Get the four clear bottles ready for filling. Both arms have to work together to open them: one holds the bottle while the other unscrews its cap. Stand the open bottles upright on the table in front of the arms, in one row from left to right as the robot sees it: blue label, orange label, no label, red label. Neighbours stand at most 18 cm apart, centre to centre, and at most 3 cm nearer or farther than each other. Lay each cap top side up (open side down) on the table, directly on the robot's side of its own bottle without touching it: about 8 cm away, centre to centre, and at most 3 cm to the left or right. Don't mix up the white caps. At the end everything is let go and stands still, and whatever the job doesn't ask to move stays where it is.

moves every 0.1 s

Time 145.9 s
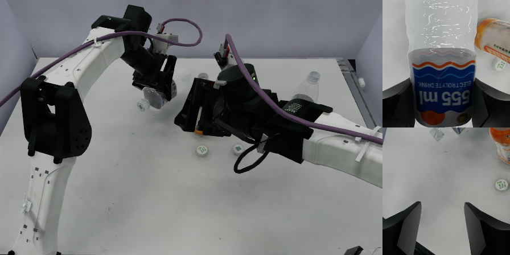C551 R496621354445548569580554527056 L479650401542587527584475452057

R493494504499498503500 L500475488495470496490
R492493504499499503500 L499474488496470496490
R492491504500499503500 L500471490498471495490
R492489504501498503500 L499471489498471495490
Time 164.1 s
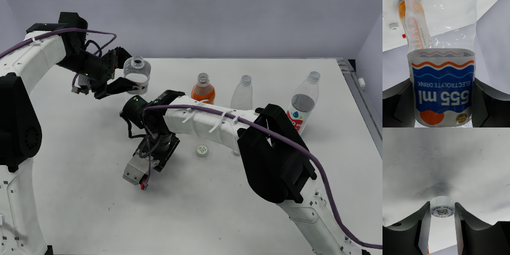C551 R479673367483597516414478546029 L465634398568569523496472596056

R504509498496500499490 L502501500497500497490
R504509498496500499490 L502501500497500497490
R503508498497500499490 L502501500497500498490
R503507498 L502501500497500498490
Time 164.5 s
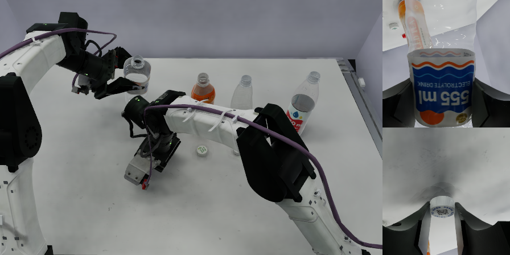C551 R479675367484598514414479546029 L465634398568569523496472596056

R501503498 L502501500497500498490
R501501498 L502501500497500498490
R501501498 L502501500497500498490
R501501498 L502501500497500498490
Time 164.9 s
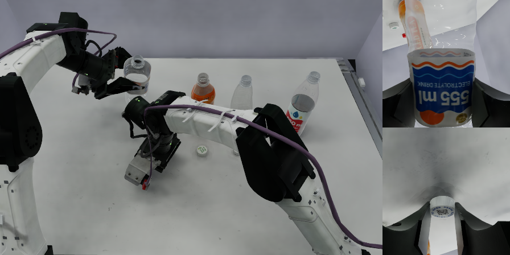C551 R479675367484598514414479546029 L465634398569569523496472596056

R501501498
R501501498
R501500498
R501501498
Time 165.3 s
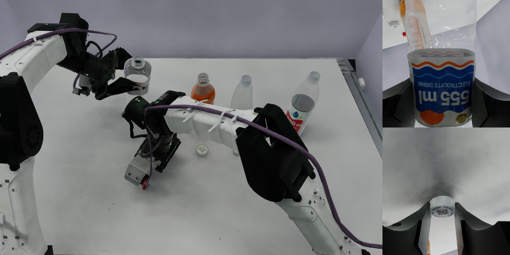C551 R479676367484598514414479546029 L465634398569569521496474596056

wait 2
R501501498
hold
R501500498499500499528 L505502509500498497490
R501498499499500499528 L510503517500497495490
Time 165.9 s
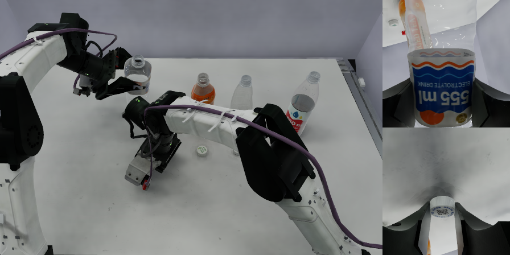C551 R480676366484598513414480546041 L465634399570568521494476597056

R500491499500500499526 L517505521498496492490
R499484500 L523506522497496491490
R497469502 L528507504492499490490
R495454503 L532506487487503490490
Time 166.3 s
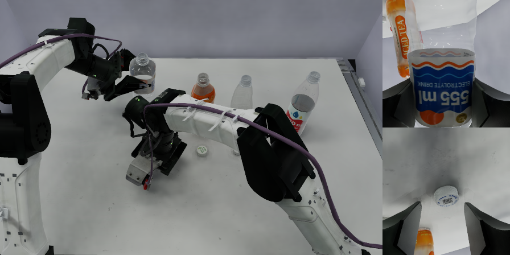C551 R481673366486598512413482547056 L469638403574564520488483598056

R500451493502501503500 L534503471485505492490
R507456480502502502500 L533504460483505494490
R515463467501503501500 L531508453482504496490
R511462473502503503500 L523505459485503498490
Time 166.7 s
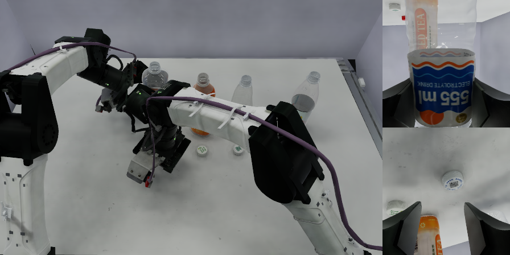C551 R484666361488599510414484548056 L478643395578562506492500600056

R510458474505505506500 L514499472493502498490
R514460475506506508500 L507496485
R520467474505508508500 L504500490
R521466476506509510500 L502504493503500499490
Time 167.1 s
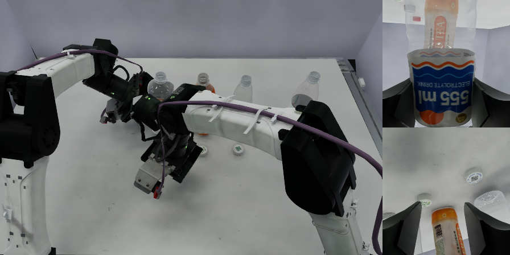C551 R491661353488599510415484551056 L481646390578562501493507600056

R519465479508509513500 L502503495504500499490
R519470480508509513500 L502501495504501499490
R519474481507509513500 L503498496504501499490
R515477485508508514500 L503496496503501499490
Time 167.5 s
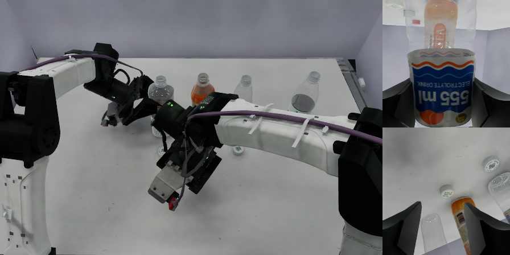C551 R501655344481597514421477557056 L481649390578562502493505600056

R513481487507508513500 L502497495
R510483490506506512500 L502498494
R505483493506506511500 L502499493
R502485495506505510500 L502499493
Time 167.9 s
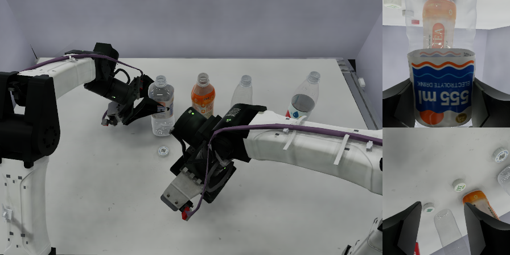C551 R508654339476596517425471560056 L481649390579562503493505600056

R501487496505504509500 L502499493
R500488497505504508500 L502498493
R499487498505503508500 L502498493
R499488498505503508500 L502497494
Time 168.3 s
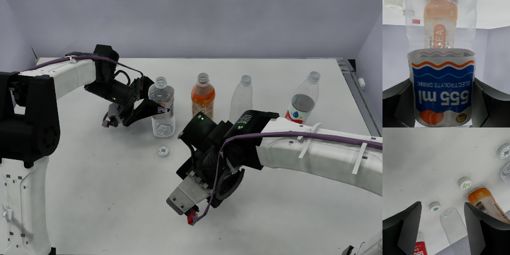C551 R511654337474595519428468561056 L481650390579561502493505600056

R499487498505503508500 L501497495
R498487499505503508500 L501497495
R495487500504502507500 L501497495
R493488502504502506500 L501497495
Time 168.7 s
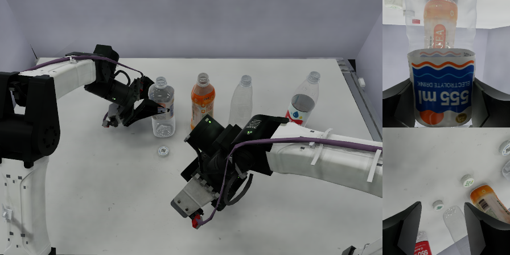C551 R512653336472594520429466562056 L481650390579561502493505600056

R492489503504502506500 L501497495
R492489503504502505500 L501497495
R493489503504501505500 L501497496
R493489502504501505500 L501497498
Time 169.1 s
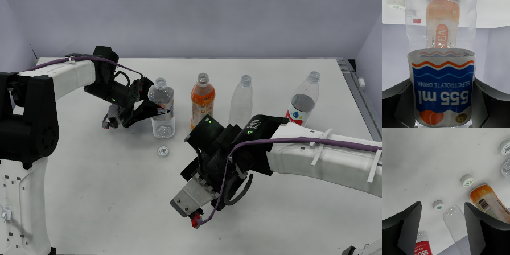C551 R512653336472594520430466562056 L481650389580561502493505600056

R493489502504501505500 L500497499
R493489502504501505500 L500497499
R493489503504501505500 L500497499
R492489503504501505500 L500497499
R493490503503501505500 L501497499
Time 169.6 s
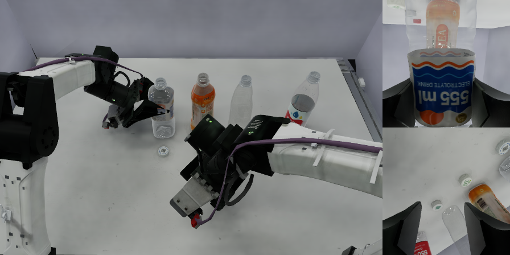C551 R512652336471593521430464562056 L481650389580561502493505600056

R495492502503501504500 L500497500
R495492502503501503500 L500498500
R495492502502501503500 L500498500
R495493502502501503500 L500498500
R495492502502501503500 L500498500
R495492502502501503500 L500498500
R495492502502501503500 L500498500
R495492502502501503500 L500498500
R495492502502501503500 L500498500
R495492502502501503500 L500498500
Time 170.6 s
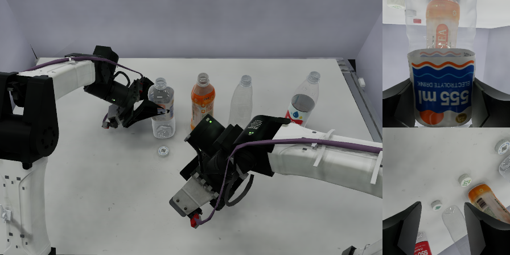C551 R511652336470593521431464562056 L481650389580561502493505600056

R495493502503500503500 L500498500
R496493503503500503500 L500498500
R497494503502500502500 L500498500
R498496503 L499498500
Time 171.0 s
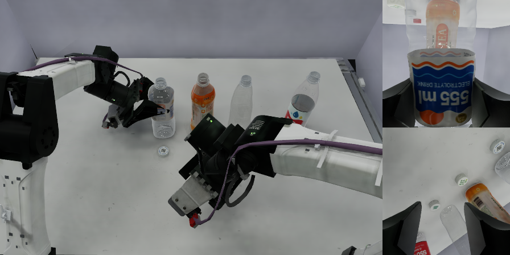C551 R511651336469592522431462562056 L481649389580560502493505600056

R499498502 L499498500
R499498502
R499498502
R499498502
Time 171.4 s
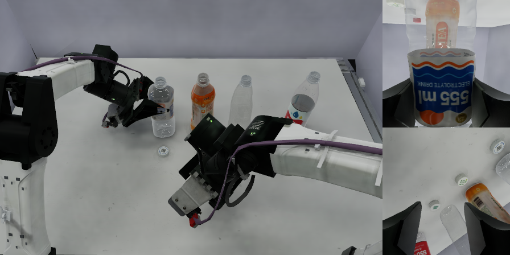C551 R511651336469592522431462562056 L481649389580560503493504600056

R499498502
R499498502
R499498502
R499498502
R499498502
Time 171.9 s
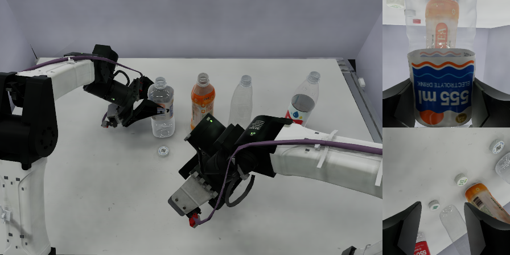C551 R510651336468592522431461562056 L481649389579561503493504600056

R499498502
R500498502 L500503500
R500498501 L500506500
R500498502 L500506500500500500536
R500498501 L500505501501500500536
R500498501 L500503502501500500534
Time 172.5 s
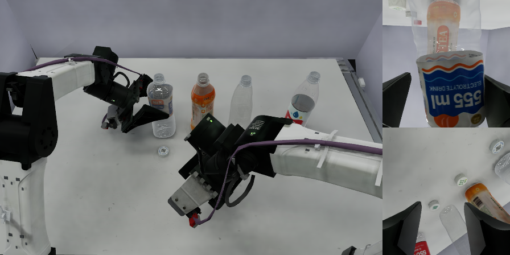C551 R510651336468592523431461562056 L481650388579561502493505600089

R500498501 L500502502
R500498502 L500501503
R500498502 L501501502
R500498501 L501501503
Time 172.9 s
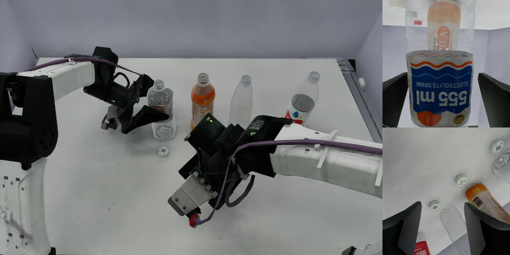C551 R510651336468592523431461562056 L481650388579561502493505600091

R505497496501504504500 L496494502
R510497492500507507500 L490487502
R518497485500511512500 L483478501
R523501479498514515500 L477469501
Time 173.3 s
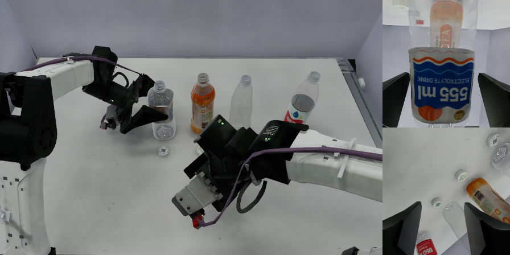C551 R513649334463589526439455565056 L480649388579562501494505600091

R523504479497515516500 L470460503
R519505481497514516500 L468456502
R513506484496513514500 L472459499
R507508489496509510500 L483472496
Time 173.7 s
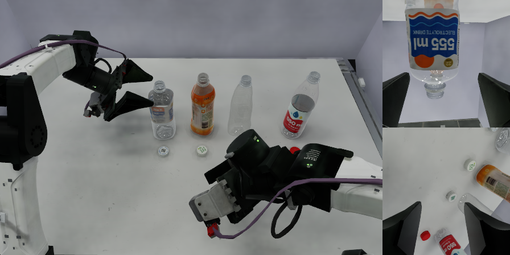C551 R520648328454583532455447572056 L471638390578562505492502600091

R506509490496508509500 L486479495
R506510490496507509500 L487483495
R508511488496507509500 L485481498
R507508489497506509500 L484482500
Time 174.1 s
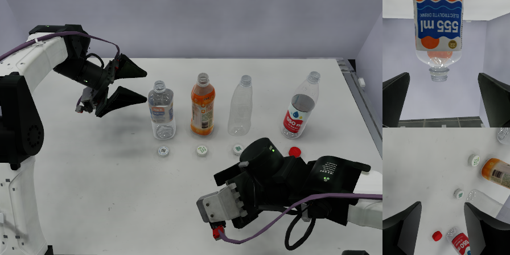C551 R523648326450579535466444575056 L467633388578563504493502600091

R503507492497504507500 L487488500
R503509493497503506500 L490491500
R502510493497503505500 L491493501
R504511493497503505500 L490492502
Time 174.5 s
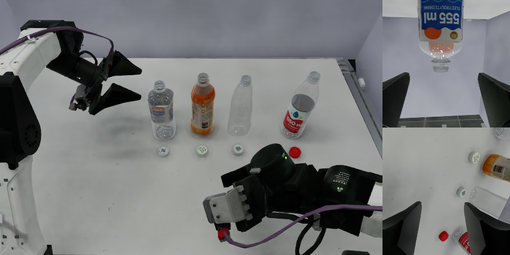C551 R524648324446575537473442577056 L465630387578563503494502600091

R504510493497504506500 L489493503
R504509493497504506500 L488494503499500497500
R502509495497503504500 L492497503499500497500
R500509496497501502500 L495499504498500497500
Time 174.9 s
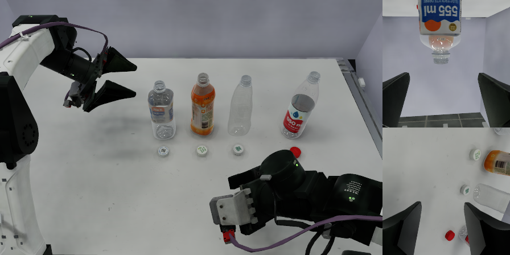C551 R526648323444573539479441578056 L462628387578563504494501600091

R498509498 L497502504498500497500
R498510498 L498502504498500497500
R498510498 L498503505498500497500
R499510498 L498503505498500497500
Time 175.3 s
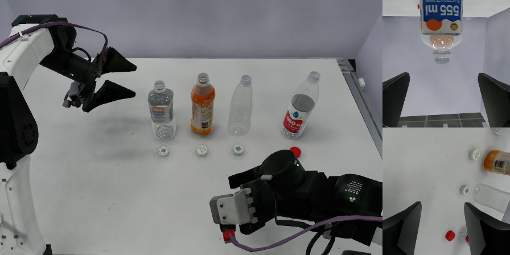C551 R526648323443572539479441578056 L462627387578563504494501600091

R499510498 L498503505498500497500
R499509498 L498503506499500497500
R499508498 L498503506499499497500
R499508498 L498503506499499497500
R499508499 L498503506499499497500
R499508499 L498503506499500497500
R499508499 L498503506499500497500
R500508498 L498503506499499497500
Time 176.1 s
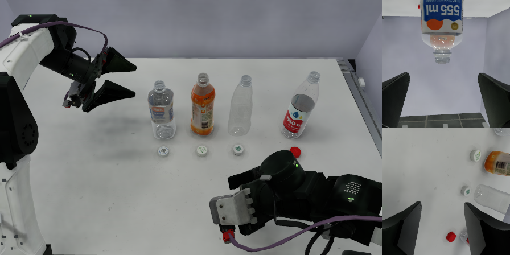C551 R526649323443572539479442578056 L462627386578563504494501600091

R500508498 L498503506499499497500
R500507498 L498504506498499497500
R499505499 L498504506499500497500
R499504499 L498504506499500497500
R500504499 L498503506499499497500
R500504499 L498503506498499497500
R500504499 L498503506498499497500
R500504499 L498503506499500497500
R500504499 L498503506499500497500
R500504499 L498503506498499497500
R500504499 L498504506498499497500
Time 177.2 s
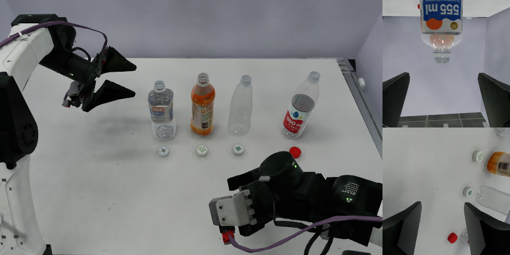C551 R526650322443573538479442579056 L462627387578563504494501600091

R500503499 L498504506498499497500
L498504506498500497500
L498504506498500497500
L498504506498499497500
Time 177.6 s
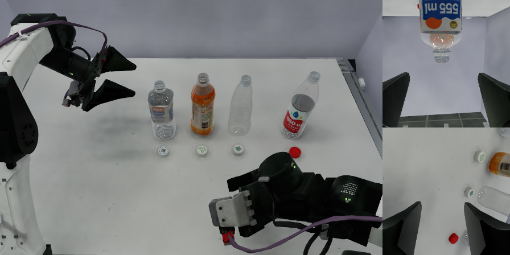C551 R526650322443573537478443579056 L462627387578563504494501600091

L498505505498499497500
L498506505497499497500
L498506505497500497500
L498506505498500497500
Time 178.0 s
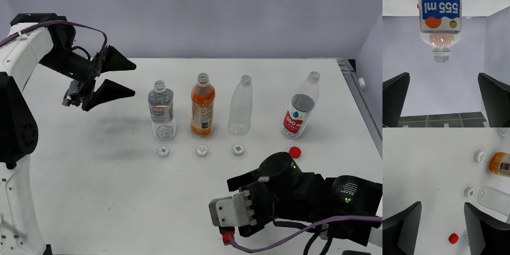C551 R526650322443573537478443579056 L462627387578563504494500600091

L498506505497499497500
L498506505497499497500
L499506505497500497500
L499506505498500497500
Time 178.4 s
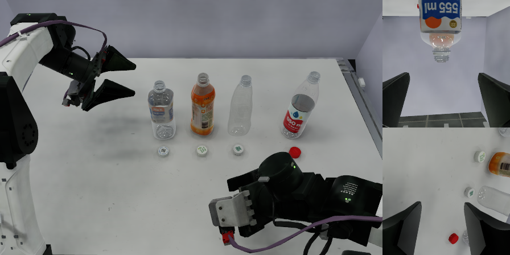C551 R526650322443573537478443579056 L462627387578563504494500600091

L498506505498499497500
L498506505498499497500
L499506505497499497500
L499506505498500497500
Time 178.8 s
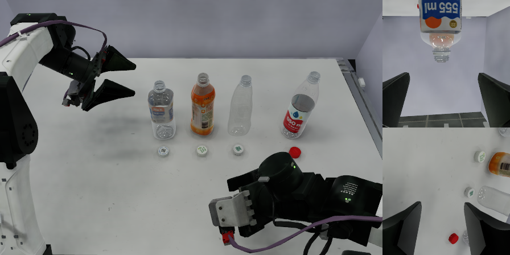C551 R526650322443573537478443579056 L462627387578563504494500600091

L499506505498500497500
done
